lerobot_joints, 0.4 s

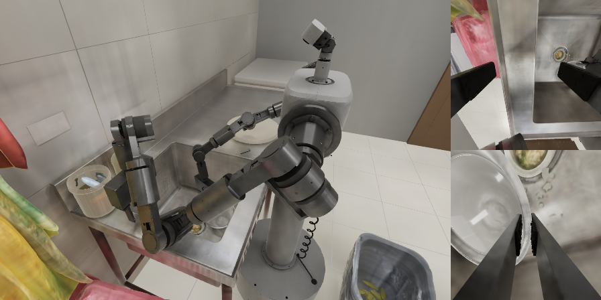R joints 156 -115 -57 15 -37 65 -26, 412 28 79, -20 7 -98, 84 -50 -21, 9. L joints -133 -77 114 -113 -45 140 -47, 482 417 442, 2 -3 -100, -1 -100 3, 94. Camera 9 804 1052, 31 -76 -56, -93 -38 0
{"right_j1.pos": 155.6, "right_j2.pos": -114.5, "right_j3.pos": -57.3, "right_j4.pos": 15.0, "right_j5.pos": -37.4, "right_j6.pos": 64.7, "right_j7.pos": -26.1, "right_grip.pos": 10, "left_j1.pos": -133.5, "left_j2.pos": -76.6, "left_j3.pos": 113.6, "left_j4.pos": -112.9, "left_j5.pos": -45.4, "left_j6.pos": 140.1, "left_j7.pos": -47.3, "left_grip.pos": 100}

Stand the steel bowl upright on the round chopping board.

{"right_j1.pos": 158.3, "right_j2.pos": -114.7, "right_j3.pos": -52.0, "right_j4.pos": -1.0, "right_j5.pos": -38.9, "right_j6.pos": 82.9, "right_j7.pos": -32.5, "right_grip.pos": 0, "left_j1.pos": -133.5, "left_j2.pos": -76.6, "left_j3.pos": 113.6, "left_j4.pos": -112.9, "left_j5.pos": -45.4, "left_j6.pos": 140.1, "left_j7.pos": -47.3, "left_grip.pos": 100}
